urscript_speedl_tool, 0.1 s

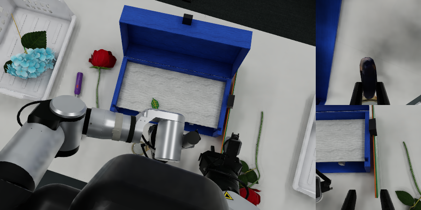R 190 935 37, 14 74 65, 98 0 -22, 38. L -2 1009 64, -13 99 -2, 15 0 -99, 21. Camera 1071, 0 98 19, 100 0 0

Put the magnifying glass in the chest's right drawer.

speedl(in_tool([0.000, 0.000, 0.000, 0.00, 0.00, 0.00]), a=5) # right
rq_move(150) # right
speedl(in_tool([0.016, 0.037, -0.016, -0.18, 0.16, -0.79]), a=5) # left
rq_move(255) # left
